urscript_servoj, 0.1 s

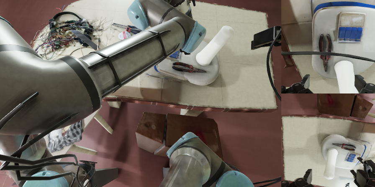R joints 43 -126 110 -92 -72 -44, 360 -336 420, 42 0 -91, 0 100 0, 87. L joints 46 -64 84 -124 -113 58, 532 -205 207, -11 -43 -89, 97 -25 0, 87. Camera 78 -4 772, 39 0 -92, 0 -100 0
servoj([0.7580, -2.2069, 1.9253, -1.6006, -1.2644, -0.7616]) # right
rq_move(2) # right
servoj([0.7983, -1.1102, 1.4652, -2.1679, -1.9729, 1.0072]) # left
rq_move(2) # left

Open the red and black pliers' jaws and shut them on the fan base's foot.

halt
